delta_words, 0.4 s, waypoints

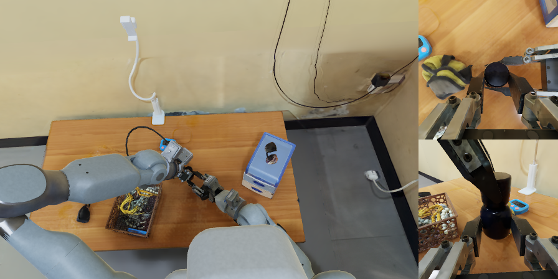R -91 1106 481, -76 20 62, 63 0 77, 35. L -89 1062 477, 30 89 36, 77 0 -64, 29. Camera 1216, -1 87 50, 100 1 0

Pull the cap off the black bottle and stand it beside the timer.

R right 1 down 1 tipnear 1 cw 1 close 35 L right 1 up 22 near 1 tipaway 0 close 29
